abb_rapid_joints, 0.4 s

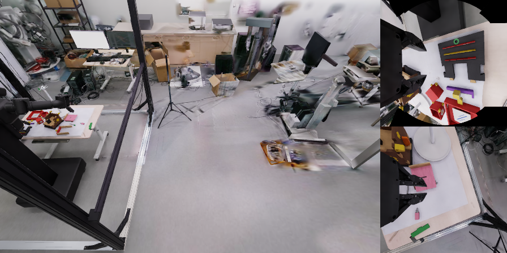R joints -61 -55 84 -95 -136 20 -61, 462 -262 128, 22 -6 -97, -31 -95 -1, 22. L joints -98 56 -161 -125 -147 -17 -15, 245 206 65, 24 -39 -89, 96 -2 26, 81. Camera -1253 -1711 1713, 67 -1 -74, -2 -100 0
T_ROB_R: MoveAbsJ [-61.3,-54.5,84.4,-95.1,-135.7,20.5,-61.4], vmax, fine, tool0;
T_ROB_R: g_MoveTo 22.5;
T_ROB_L: MoveAbsJ [-98.1,55.5,-161.2,-125.3,-147.0,-16.7,-14.8], vmax, fine, tool0;
T_ROB_L: g_MoveTo 81.4;

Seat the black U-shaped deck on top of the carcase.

T_ROB_R: g_MoveTo 23.4;
T_ROB_L: MoveAbsJ [-99.9,58.6,-162.5,-118.8,-144.8,-14.4,-2.6], vmax, fine, tool0;
T_ROB_L: g_MoveTo 91.2;
